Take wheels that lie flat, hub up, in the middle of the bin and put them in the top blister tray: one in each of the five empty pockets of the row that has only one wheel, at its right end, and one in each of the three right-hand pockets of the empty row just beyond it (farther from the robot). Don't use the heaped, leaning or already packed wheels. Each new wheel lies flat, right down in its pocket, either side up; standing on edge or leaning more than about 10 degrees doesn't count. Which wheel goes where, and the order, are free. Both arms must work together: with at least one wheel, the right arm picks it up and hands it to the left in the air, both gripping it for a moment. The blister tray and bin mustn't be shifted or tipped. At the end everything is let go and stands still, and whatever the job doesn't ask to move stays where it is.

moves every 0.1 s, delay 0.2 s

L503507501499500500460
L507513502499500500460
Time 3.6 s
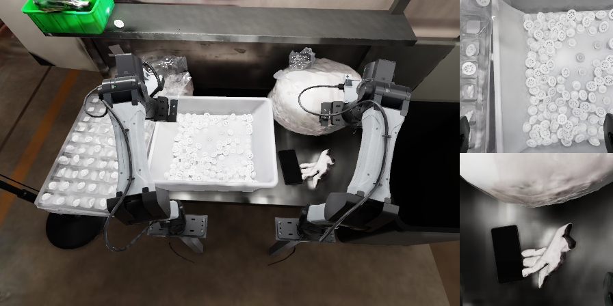C562 R582651362501590544600501497098 L445650366503589546600499495098

L512524505498499500460
L517529505498500501474
L516528503498499501485
L516528503498498502500
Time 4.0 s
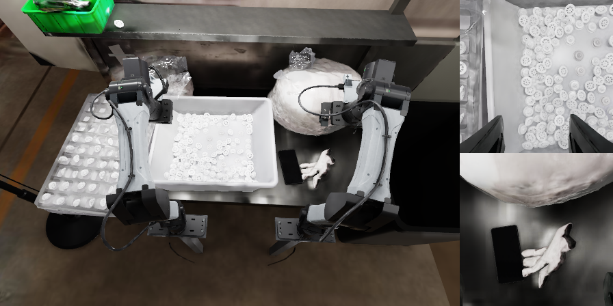C562 R582651362501590544600501497098 L448657367505590543600497495042

L516529504499498502500
L517532504498498502500
L511522502499497501500
L511522503499497501500
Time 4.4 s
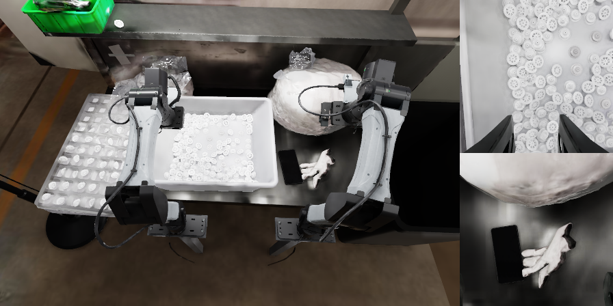C562 R582651362501590544600501497098 L454669369504592540600498494034

L514527506499498501500
L518535506497499502500
L512526504497498502500
L512527504497498502500
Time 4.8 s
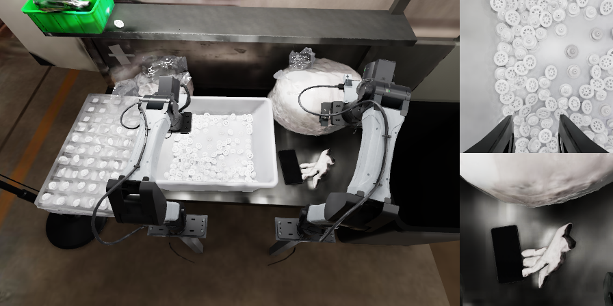C562 R582651362501590544600501497098 L459678371504592538600498495034

L514529507498498501500
L518537507497499501500
L513530503497499502500
L513528503497499502500
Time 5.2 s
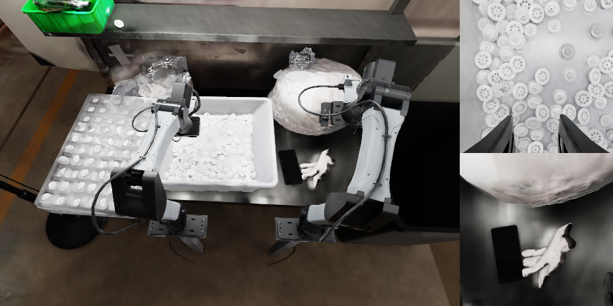C562 R582651362501590544600501497098 L464687373503594535600498496034

L515530506498498502500
L517535506497498502500
L512529503496498502500
L510523503
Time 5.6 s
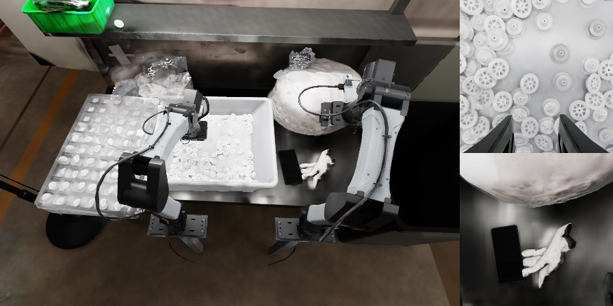C562 R582651362501590544600501497098 L469698375503595532600498496034

L510519505
L510519503
L508517502
L507514502
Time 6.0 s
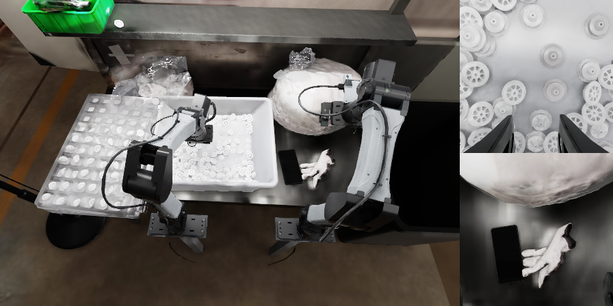C562 R582651362501590544600501497098 L473706376502595530600498497034

L506511502
L505511501
L505510501
L505510501
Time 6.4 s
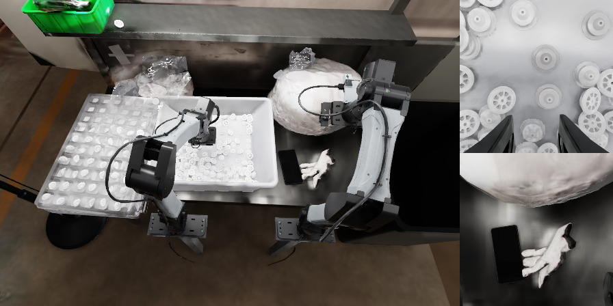C562 R582651362501590544600501497098 L475710377502596529600498498034

L505510502
L503508501
L502505500
L501503500
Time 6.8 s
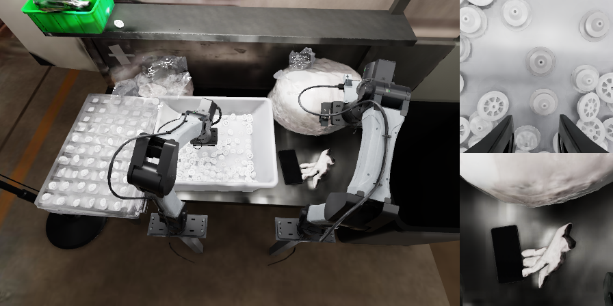C562 R582651362501590544600501497098 L476712378502596529600498498034

L501502501
L501502501
L501502501
L501502500
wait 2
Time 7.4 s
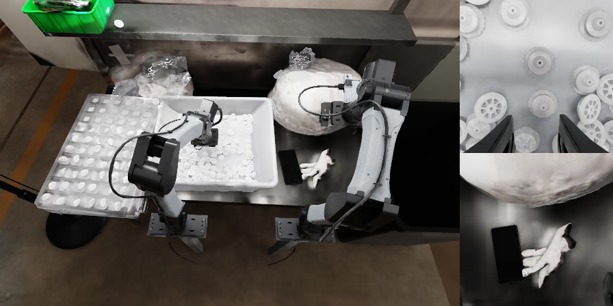C562 R582651362501590544600501497098 L476713378501596529600499498034

hold
hold
hold
L502507500
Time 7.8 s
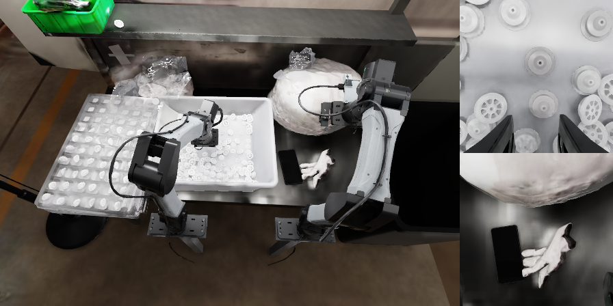C562 R582651362501590544600501497098 L476713378501596530600500498034

L504511500
L503511499
L502510499
L501508500
L501509500
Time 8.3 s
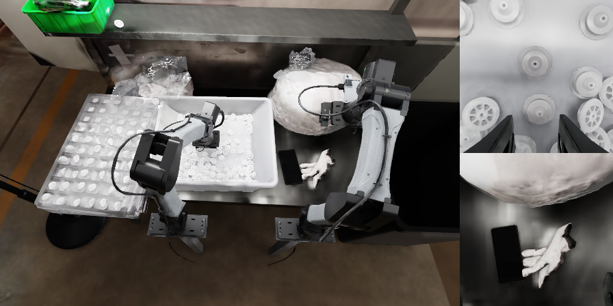C562 R582651362501590544600501497098 L477716378501596530600500498034

L501507499
L501507499
L500507499
L500508500
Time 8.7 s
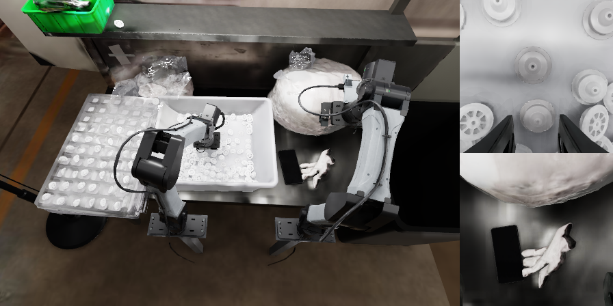C562 R582651362501590544600501497098 L478719378501595530600500498034

L499505500
hold
hold
hold
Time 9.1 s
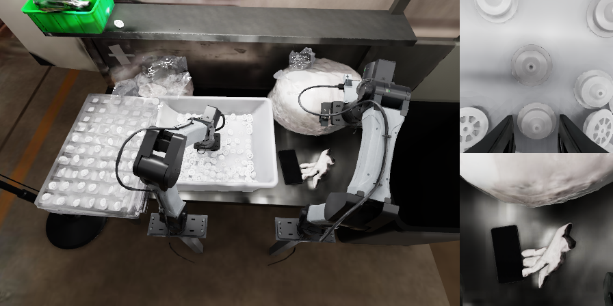C562 R582651362501590544600501497098 L478721378501596529600500498034

L500499500500500500495
L500499500500500500495
L500500500500500500492
L500499500500500500492
L500499500500500500492
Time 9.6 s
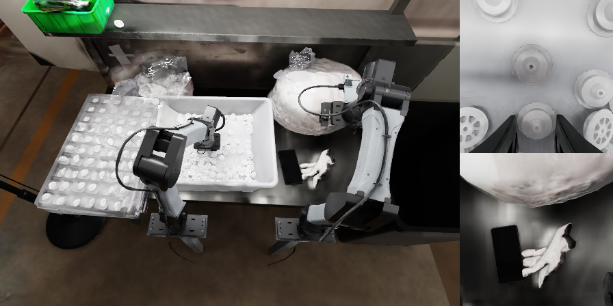C562 R582651362501590544600501497098 L478721378501596529600500498028

L500500500500500500492
L500500500500500500492
L500499500500500500492
L500499500500500500495
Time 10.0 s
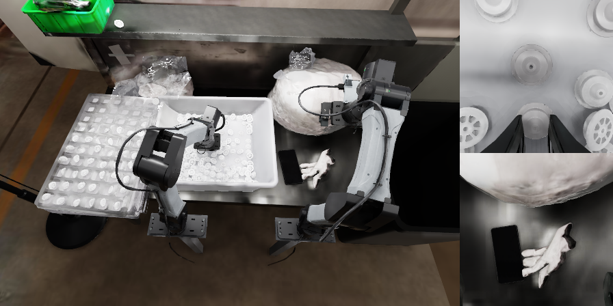C562 R582651362501590544600501497098 L478721378501596529600500498020

L500500500500500500495
L500500500500500500506
hold
hold
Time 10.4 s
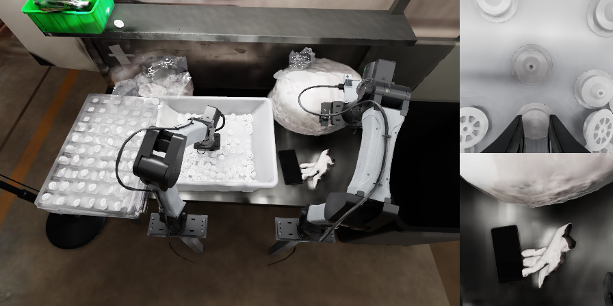C562 R582651362501590544600501497098 L478721378501596529600500498020

hold
L500492502503500499500
L501484504506500498500
L500469507511500496500
L498456511516501495500
L498463510514501495500
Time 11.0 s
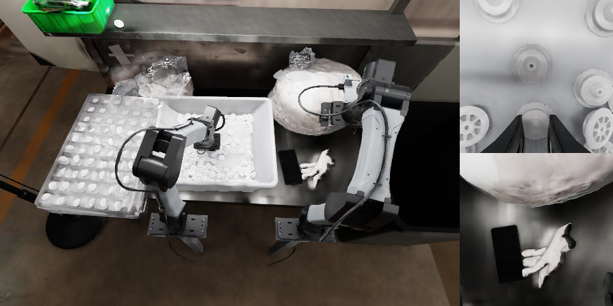C562 R582651362501590544600501497098 L478720378501595531600499498020

R496503500499499500460 L485470509507501498500
R492506500498497499460 L472478507
R489509500498497499460 L464473510500502500500
R491506501499497499474 L477469515504504498500
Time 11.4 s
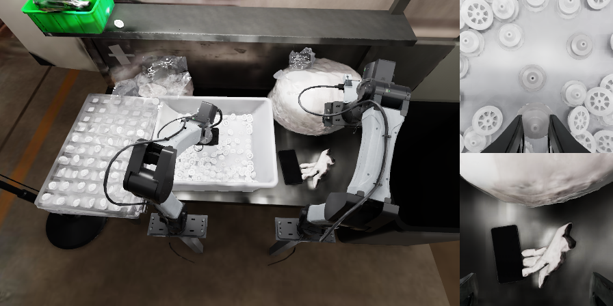C562 R582652361500590544600501497069 L476711380503591540600497498020

R486509501498496498485 L479466517505505497500
R478513501497493498500 L474468515503506498500
R472519500496492497500 L467467516503505498500
R481512499498495498500 L477471515504505498500
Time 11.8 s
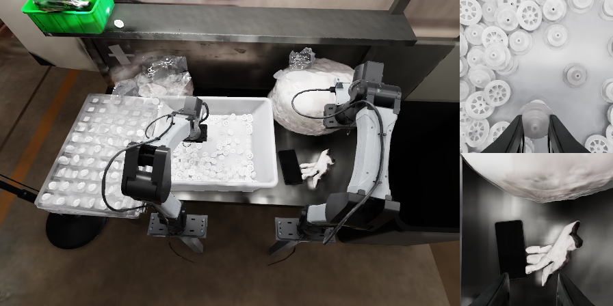C562 R577656362498592540600500503034 L465706381501593537600499499020

R480513499498494497500 L477473514504506498500
R475515500497493497500 L473474513502506498500
R468520499495490497500 L465472515502505498500
R478515500497494497500 L475479514503505498500
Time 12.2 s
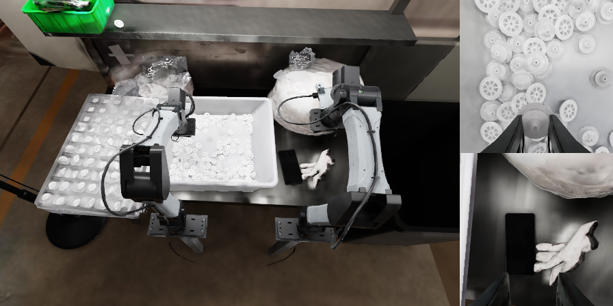C562 R569662362496594534599499513034 L454700383502593536600499499020

R478517501496494497500 L475483513502506498500
R474521502495493497500 L471484513501506498500
R468526502494491497500 L462482516501505499500
R477520502495493497500 L471484514502506499500
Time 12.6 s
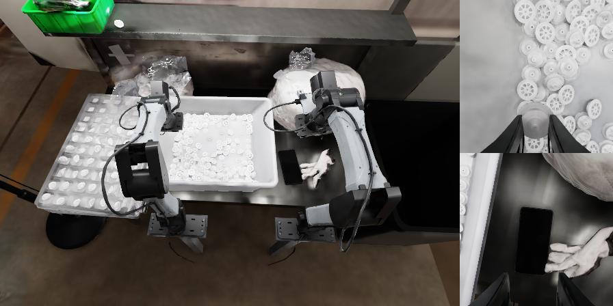C562 R559668361495596529597498524034 L444695385502594535600499498020

R477520501495493497500 L472486514502506499500
R474521503496492497500 L469488514502506499500
R468526502494490497500 L460488516502505499500
R477520501495493497500 L470490513502505499500
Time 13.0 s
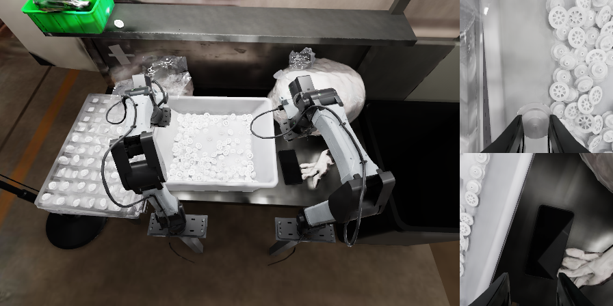C562 R550676362495597522594497535034 L433693387502595532600499496020

R477519501495493497500 L471492513502505499500
R474520502496492497500 L468494514502506499500
R467525502495490497500 L459496516502505499500
R476520501496493498500 L468497512502504499500
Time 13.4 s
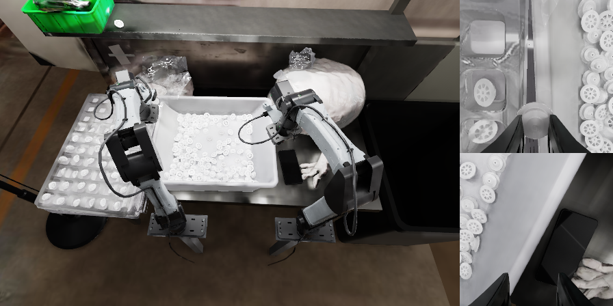C562 R541683361496599515589497545034 L421692390502595530600499495020

R476520501496494498500 L470498513502505499500
R473521502496493498500 L468497514502505499500
R466526502495491498500 L459499516502504499500
R474518503496494498500 L468499511502504499500
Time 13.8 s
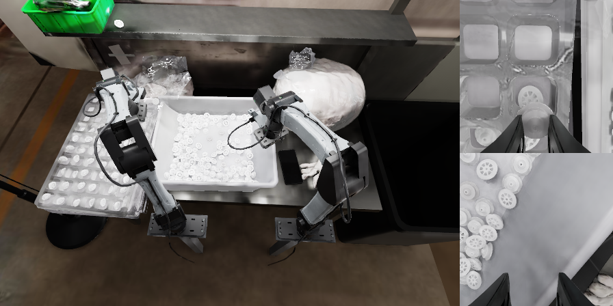C562 R532690361497600509584498554034 L410693393502596528600500493020

R474516504497493499500 L483497508503504499500
R470515507498492500500 L495493506503504498500
R465519508497490500500 L498492506504503498500
R472514507498491501500 L498494506504502498500
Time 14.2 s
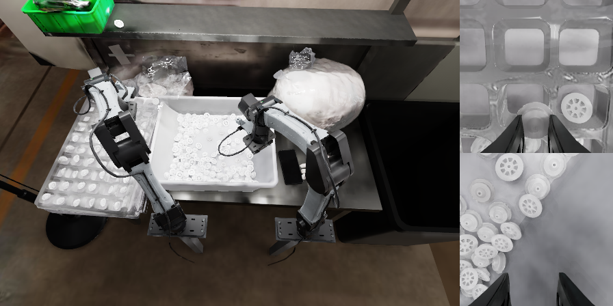C562 R524700360501600501579499561034 L401695394502596527600500492020

R476512507500494502500 L498495505504501498500
R478509507502496503500 L498495505503501498500
R478510506502498503500 L497495505503501498500
R481510505501499503500 L498497503
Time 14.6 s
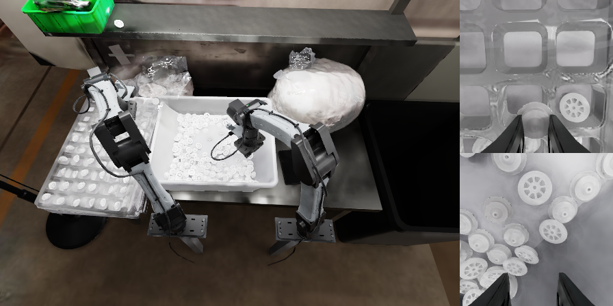C562 R518707361504600497575499566034 L401694395503596528600500491020

R484508504
R486506503
R486505501
R487505501
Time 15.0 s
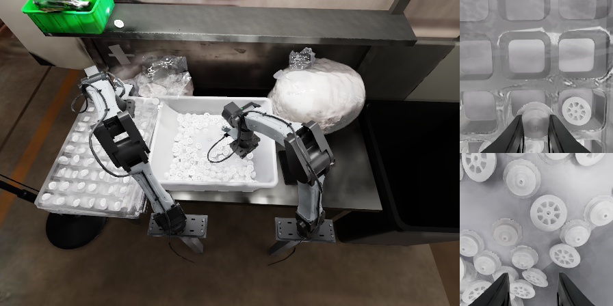C562 R514711362503600498573499568034 L401693396504595530599499490020

R487506501
R488507501
R489505500
R491503500
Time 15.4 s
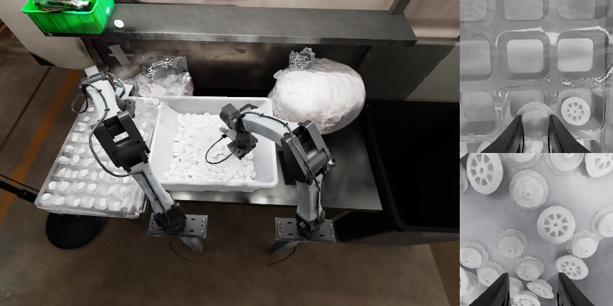C562 R512713362503600499573499568034 L401693396505595530599498490020

R492501500
R493500500
R493500500
R493500500
R494500500
R495499501
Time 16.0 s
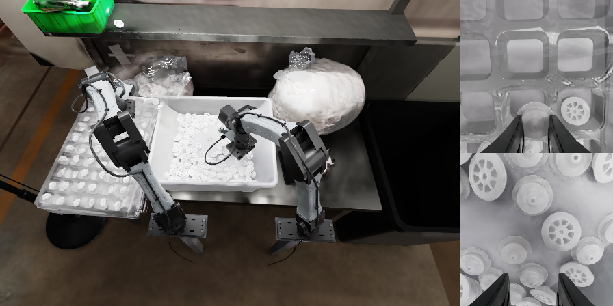C562 R511714362503600498574499568034 L401693396505595530599498490020

R497498501
R497498502
R498498502
R498498503
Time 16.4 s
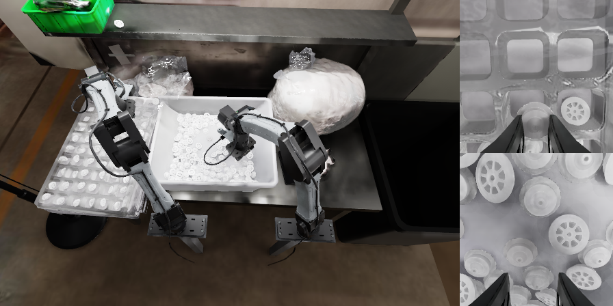C562 R510715361502600497574500568034 L401693396505595530599498490020

R499498502
hold
hold
hold
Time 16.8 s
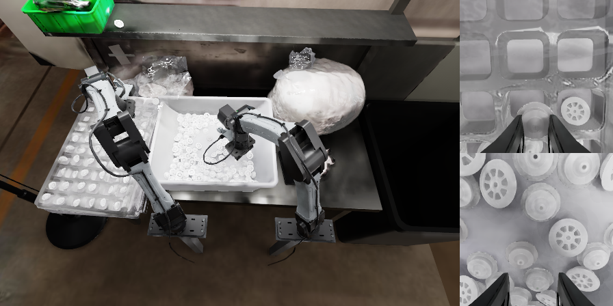C562 R509714362501600498574500568034 L401693396505595530599498490020

hold
R498504497 L496504499
R495508494 L493508498
R495509494 L493509498
R499512492 L495511498
R503514492 L499512498
R504515491498500498500 L500515497
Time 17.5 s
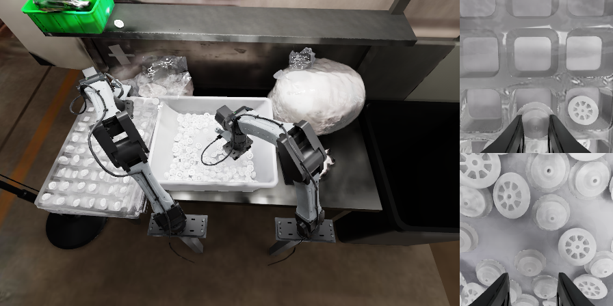C562 R507715362499600500573500568034 L399693396504595530600499491020

R505515490497500497500 L501515496
R506515491497500497500 L501515496
R507516492497500497500 L502517496
R508516492498500497500 L502517496
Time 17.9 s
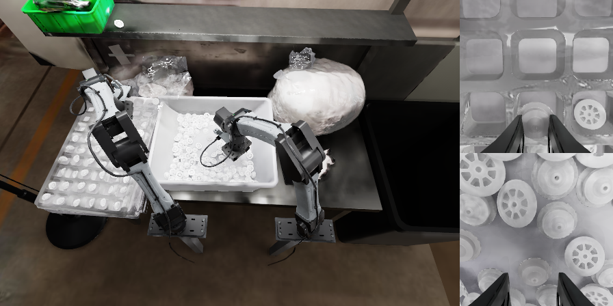C562 R506717362499600501573500568034 L398695396503595531600499491020

R508513491497500497500 L503515495
R508510491497500497500 L502512495
R507509492498500497500 L502510496
R507508492498500497500 L502509496
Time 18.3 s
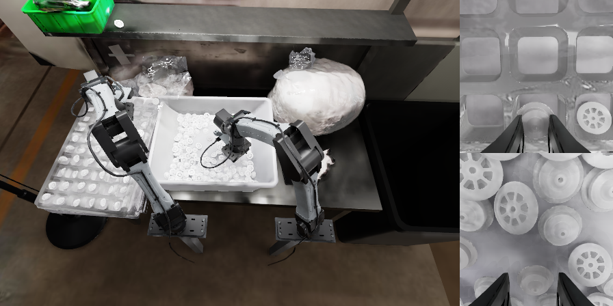C562 R506719362499600501573500568034 L398697396504595531600499491020

R508508492498501497500 L502509496499501499514
R506506494 L502509496499501499506
R504503497 L502506497
R502501499 L502502499
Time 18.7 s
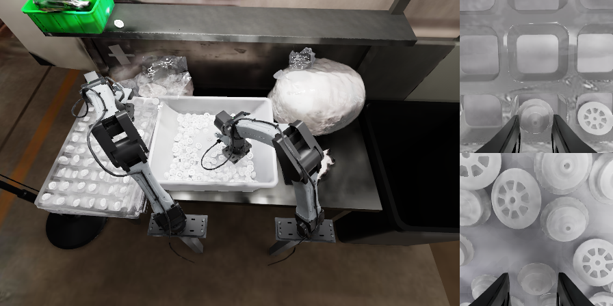C562 R507720360501600499573500568034 L398698396504595530600499490027

hold
hold
hold
hold
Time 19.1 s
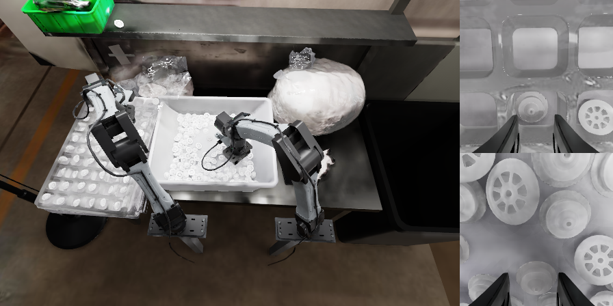C562 R507721360501600499574500568034 L398700395504595529599498490026

hold
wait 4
R500499500500499500495
R500499500500499500495
R500499501500500501492
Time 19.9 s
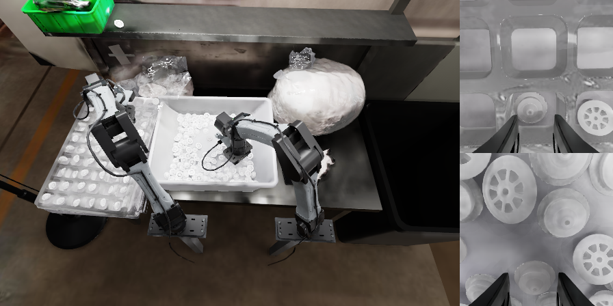C562 R507721360502600499574499568033 L398700395505595530599498490026

R500499501500500501492
R500499501500500501492
R500499502500500501492
R500499502500500501492
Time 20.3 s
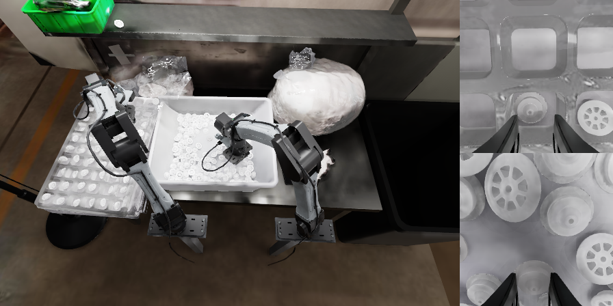C562 R507721360502600499573499568023 L398700395505595530599498490026

R500499502500500501492
R499499501500500501495
R499499501500500501495
R499499501500500501506
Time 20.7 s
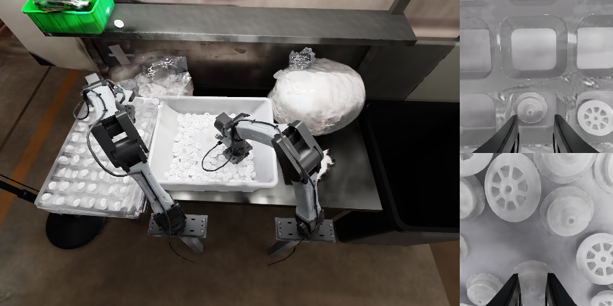C562 R507721360502600499573499568020 L398700395505595530599498490026

hold
hold
hold
hold
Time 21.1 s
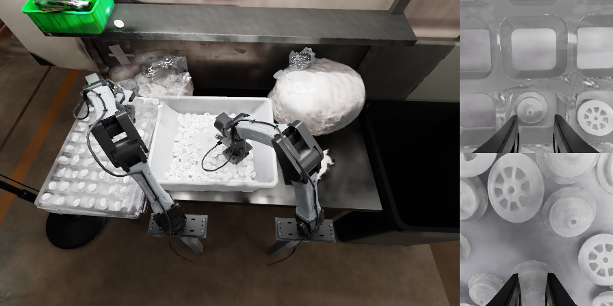C562 R507721359501600498573500568020 L398700395505595530599498490026

R499492502502500501500 L500492500502500501500
R498486503504500502500 L500484499503500502500
R496472505507500506500 L500472499506500504500
R494458508511500510500 L500464500508500505500
R494454507503501513500 L508469497509503503500
R496460505493502513500 L516478494509505500500
R496468505488502513500 L529491489508508497500
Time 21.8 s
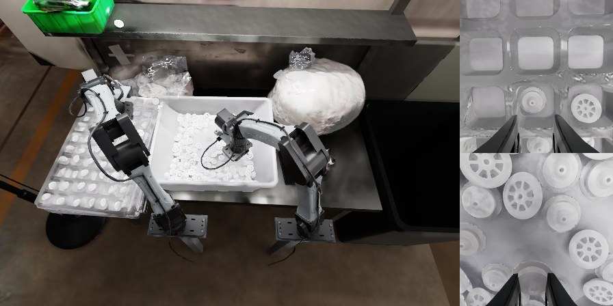C562 R506714361495600504573501568020 L399691395501593536599503490026

R490469508489501514500 L537497487507510495500
R489473505488500513500 L543499486506510495500
R490484503491500509500 L533498493504509496500
R491487503491500509500 L535498493505510495500
